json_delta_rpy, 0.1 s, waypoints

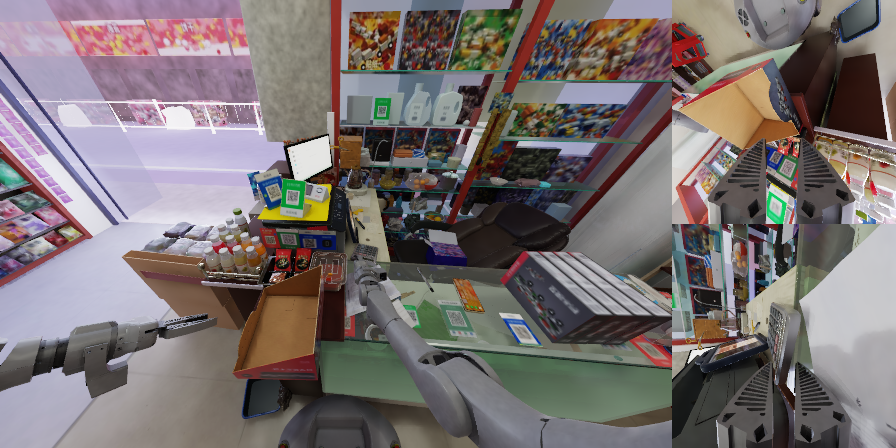R 734 -86 29, 89 5 -46, -45 -2 -89, 39. L 343 400 192, 56 -60 -57, 41 80 -43, 58. Base. Camera 62 23 743, 81 0 -58, 0 -100 1

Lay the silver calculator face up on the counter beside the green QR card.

{"right": {"rotation": {"roll": -0.4, "pitch": 0.9, "yaw": -0.1}, "grip": 0.00}, "left": {"position": {"x": -0.2, "y": 0.7, "z": -0.6}, "rotation": {"roll": 0.0, "pitch": 0.0, "yaw": -0.2}, "grip": 0.50}}
